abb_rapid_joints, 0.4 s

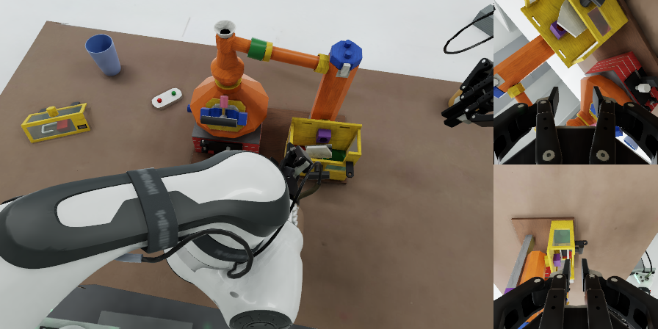R joints 44 -1 -44 -100 24 93 84, 538 -298 303, -8 41 -91, -100 -8 6, 17. L joints -44 -6 -16 -132 83 133 11, 450 -14 216, 89 0 -46, -37 60 -71, 48. Camera 140 4 763, 45 8 -89, 19 -98 1
T_ROB_R: MoveAbsJ [43.7,-1.3,-44.2,-99.5,23.7,93.3,84.1], vmax, fine, tool0;
T_ROB_R: g_MoveTo 17.0;
T_ROB_L: MoveAbsJ [-43.7,-5.9,-16.2,-131.7,83.4,133.1,10.9], vmax, fine, tool0;
T_ROB_L: g_MoveTo 47.7;

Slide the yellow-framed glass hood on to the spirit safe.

T_ROB_R: g_MoveTo 17.2;
T_ROB_L: MoveAbsJ [-41.6,-15.5,-9.9,-137.7,73.2,142.8,10.7], vmax, fine, tool0;
T_ROB_L: g_MoveTo 48.2;
